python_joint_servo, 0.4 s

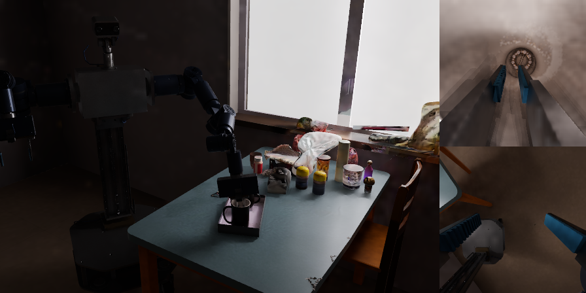R joints 166 -58 58 129 93 -135 -94, 380 -419 318, 28 2 -96, -2 -100 -3, 92. L joints -146 -84 153 -41 -41 71 -5, 694 373 62, 19 7 -98, -47 -87 -15, 18. Torso joints 557. Base. Camera 1915 -300 862, -85 40 -34, 42 91 0
right.servo_j([2.893, -1.007, 1.016, 2.244, 1.621, -2.363, -1.649])
right.gripper.move(0.092)
left.servo_j([-2.542, -1.469, 2.666, -0.718, -0.720, 1.236, -0.079])
left.gripper.move(0.018)
torso.move(0.557)
base.move(0.000, 0.000, 0.000)

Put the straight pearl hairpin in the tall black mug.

left.servo_j([-2.560, -1.415, 2.551, -1.004, -0.660, 1.498, -0.146])
left.gripper.move(0.016)
